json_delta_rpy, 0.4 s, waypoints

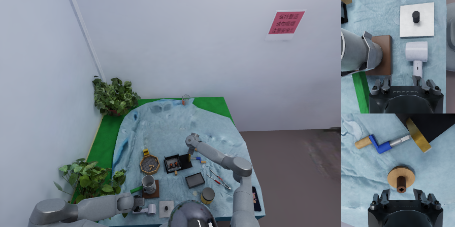R 698 -189 86, 43 -25 -87, 50 87 0, 55. L 271 259 73, 22 -16 -96, -97 -3 -22, 49. Camera -54 47 1345, 67 -1 -75, -5 -100 -2

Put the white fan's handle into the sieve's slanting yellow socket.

{"right": {"position": {"x": 0.2, "y": 0.0, "z": 0.0}, "rotation": {"roll": 0.0, "pitch": -0.1, "yaw": 0.0}}, "left": {"position": {"x": -36.3, "y": -18.5, "z": -12.0}, "rotation": {"roll": 3.5, "pitch": 13.4, "yaw": 0.5}}}
